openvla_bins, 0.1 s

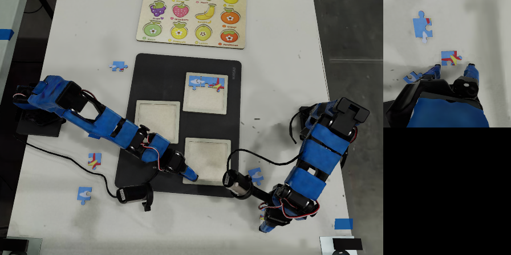R 166 178 621, -3 35 94, -33 88 -34, 47. L 7 112 654, 77 54 35, -46 8 88, 2. Camera 681, 2 -33 -94

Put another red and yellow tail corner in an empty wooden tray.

128 129 130 128 128 128 101 128 128 128 128 128 128 3
